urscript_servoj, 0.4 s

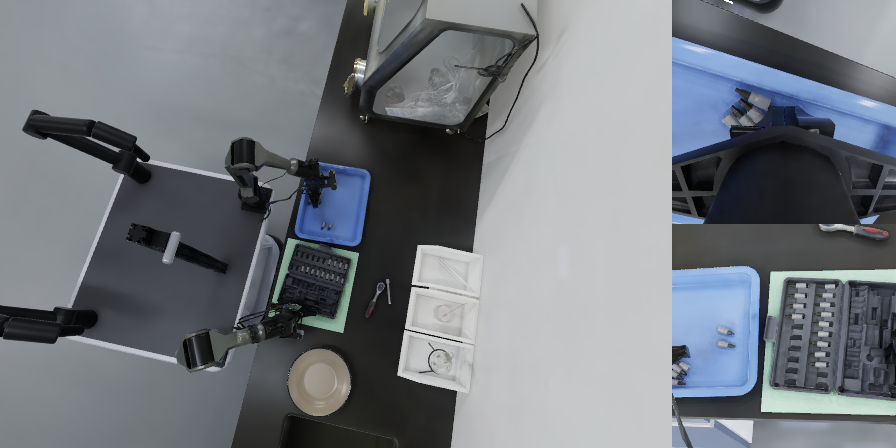R joints 29 103 -55 29 40 94, 267 -75 30, 3 35 -94, 100 5 5, 0. L joints 16 93 -42 0 46 -3, 227 364 19, -3 0 -100, -33 94 1, 0. Camera 400 -88 1337, -4 25 -97, 98 20 1
servoj([0.4996, 1.7907, -0.9603, 0.5055, 0.6903, 1.6488]) # right
rq_move(255) # right
servoj([0.2809, 1.6246, -0.7363, -0.0014, 0.8089, -0.0574]) # left
rq_move(255) # left

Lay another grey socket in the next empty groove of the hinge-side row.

servoj([0.5031, 1.8186, -0.9540, 0.5044, 0.6800, 1.6546]) # right
servoj([0.1274, 1.5955, -0.6919, -0.0147, 0.7935, -0.3598]) # left
